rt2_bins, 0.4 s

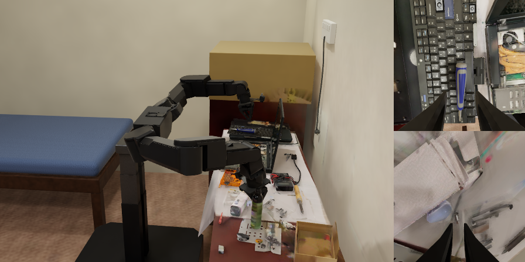R 563 -281 30, 19 16 -97, 74 63 24, 14. L 523 441 130, 28 -1 -96, -15 -99 -4, 38. Base. Camera 505 -1643 807, -12 93 -34, 99 13 0

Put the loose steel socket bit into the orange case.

0 126 127 125 128 130 128 217 128 128 128 128 128 128 159 128 128 128
